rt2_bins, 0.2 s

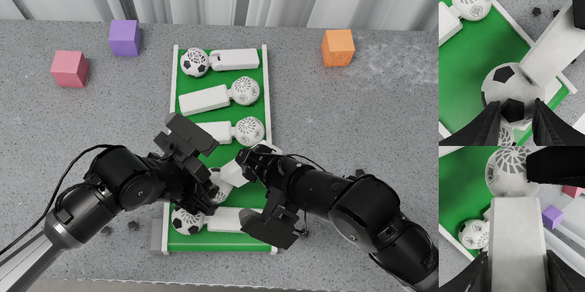R 260 -44 226, 54 48 -70, 14 76 63, 44. L 238 37 183, 25 -48 -84, -65 -73 22, 29. Camera -1 0 850, 42 2 -91, 3 -100 -1

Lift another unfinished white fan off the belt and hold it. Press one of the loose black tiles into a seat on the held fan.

0 128 128 128 128 128 128 255 128 128 128 128 128 128 184
